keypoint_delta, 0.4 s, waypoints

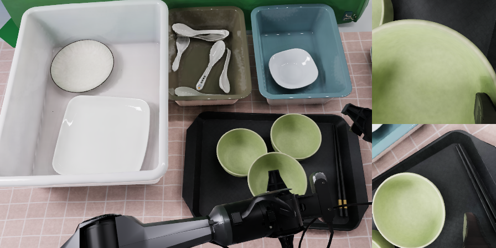R 332 700 308, -1 94 34, 83 20 -52, 27. L 158 748 161, 22 95 24, 12 22 -97, 5. Camera 882, -5 90 43, 100 5 0

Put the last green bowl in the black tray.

R500500500496499502504501497 L528534502501499499506502489
